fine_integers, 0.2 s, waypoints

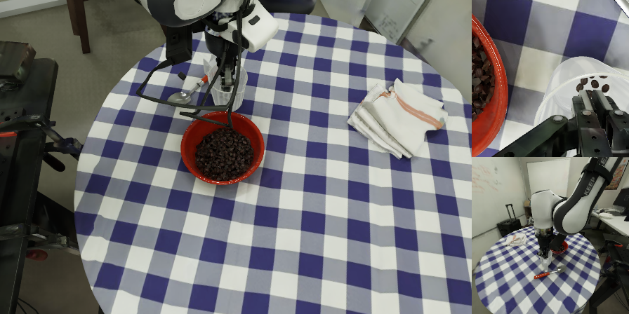R 556 166 57, -1 -1 -100, 6 100 -1, 7. Camera 510 -260 577, 7 43 -90, 99 -13 2
55610,16649,5669,-865,-31299,84,718

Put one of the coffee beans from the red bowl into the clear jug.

55570,16640,5752,-866,-31366,40,1990
